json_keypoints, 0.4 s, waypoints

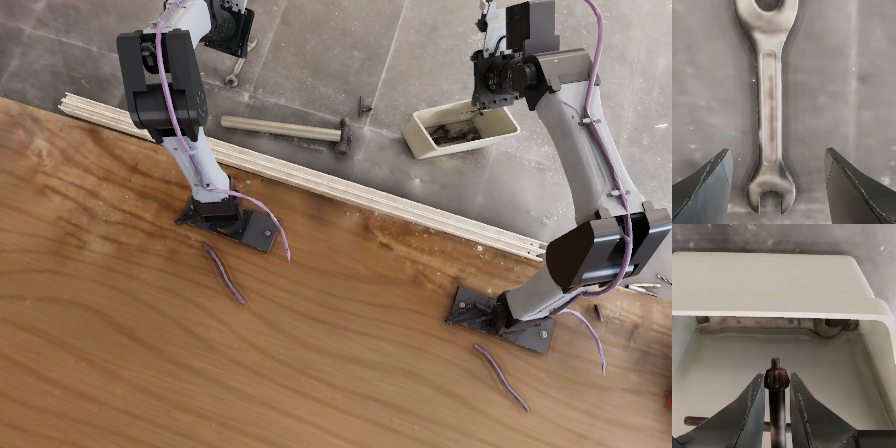R 365 -95 176, 41 29 -87, 54 -84 -3, 11. L 377 449 43, 49 -1 -87, -2 -100 0, 43. Camera -110 22 920, 20 7 -98, 34 -94 0
{"right": {"points": [316.0, -129.6, 280.0, 356.6, -81.9, 176.5, 373.5, -108.2, 175.7]}, "left": {"points": [319.0, 449.6, 148.0, 376.9, 417.0, 43.2, 377.9, 480.1, 43.1]}}

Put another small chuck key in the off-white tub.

{"right": {"points": [303.1, -134.6, 271.3, 349.9, -96.0, 167.2, 360.0, -113.2, 167.3]}, "left": {"points": [319.1, 449.5, 148.0, 377.0, 417.1, 43.3, 378.0, 479.6, 43.2]}}
